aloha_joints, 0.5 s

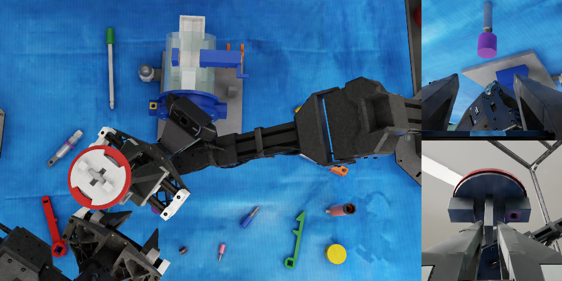R joints 7 57 -21 168 108 -141, -109 105 304, -22 25 94, 63 77 -5, 7. L joints -38 15 10 32 71 71, -165 95 134, 42 -27 -86, 53 85 -1, 41. Camera -168 -2 809, 21 -2 -98, 1 -100 2
[-0.669, 0.264, 0.176, 0.556, 1.242, 1.238, 0.73, 0.118, 0.990, -0.374, 2.936, 1.892, -2.454, 0.12]

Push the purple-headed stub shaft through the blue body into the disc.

[-0.653, 0.267, 0.207, 0.572, 1.186, 1.274, 0.70, 0.118, 0.990, -0.374, 2.935, 1.892, -2.454, 0.00]
